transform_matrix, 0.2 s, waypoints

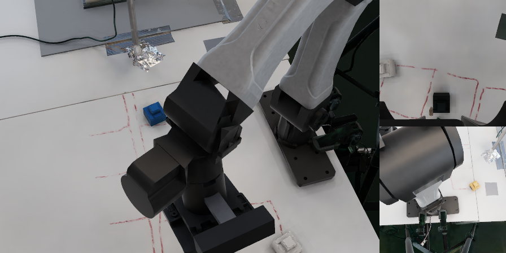R 219 126 61, -4 34 -94, 99 14 1, 54. Camera 310 375 721, -16 -52 -84, -96 29 0
matrix: -0.136 0.990 -0.040 0.219 0.931 0.142 0.338 0.126 0.340 0.009 -0.940 0.061; gripper: 0.054

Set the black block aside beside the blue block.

matrix: -0.130 0.990 -0.049 0.216 0.932 0.139 0.335 0.132 0.338 -0.003 -0.941 0.038
